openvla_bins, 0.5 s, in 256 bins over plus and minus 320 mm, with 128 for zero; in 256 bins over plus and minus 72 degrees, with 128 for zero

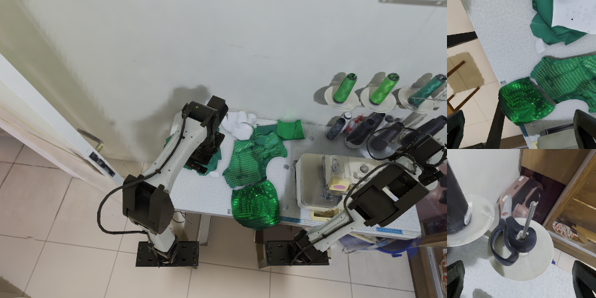R 713 58 900, 79 10 60, 32 77 -55, 93. L -56 32 837, -1 46 89, 42 -80 42, 98. Camera 1048, 0 -46 -89

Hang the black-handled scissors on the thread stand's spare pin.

128 128 128 128 129 129 246 128 128 128 128 128 128 255
